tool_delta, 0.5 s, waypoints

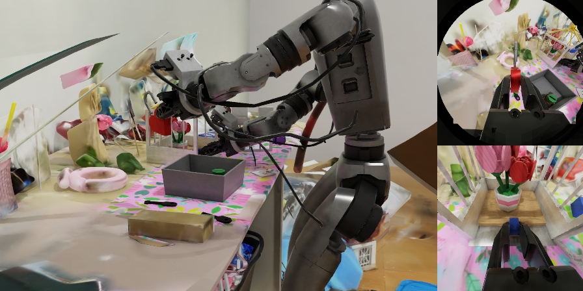R -38 346 1318, -85 41 33, 35 -2 94, 14. L -97 182 972, -61 42 67, 74 0 67, 16. Camera 368, 0 24 97, 100 0 0

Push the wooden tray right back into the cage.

R499501500501501500514 L500500500500500500484
